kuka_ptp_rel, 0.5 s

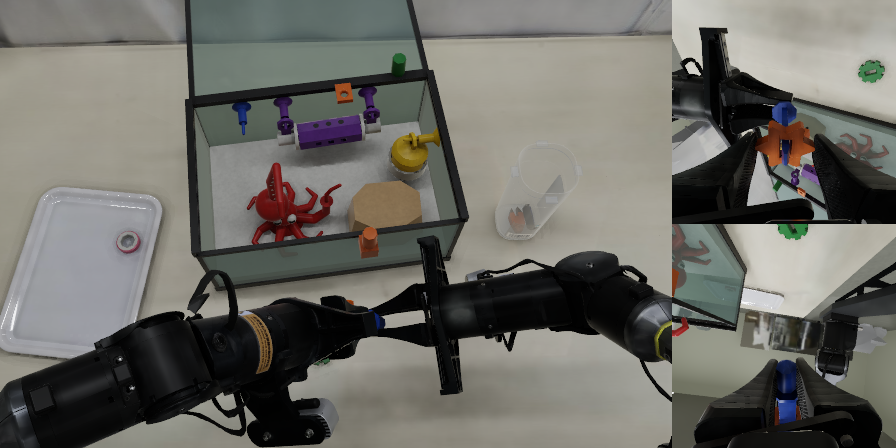R joints 19 83 -29 87 58 35, 174 -38 190, -1 91 -42, -98 -8 -17, 14. L joints -63 69 -50 6 34 110, 159 9 250, 33 -56 -76, 6 82 -57, 47. Camera 3 4 852, 40 1 -92, -2 -100 -1

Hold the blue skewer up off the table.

R: GRIP(0.0)
L: PTP_REL {A1 -0.91, A2 5.48, A3 1.74, A4 3.07, A5 -7.11, A6 -3.18}
L: GRIP(2.1)
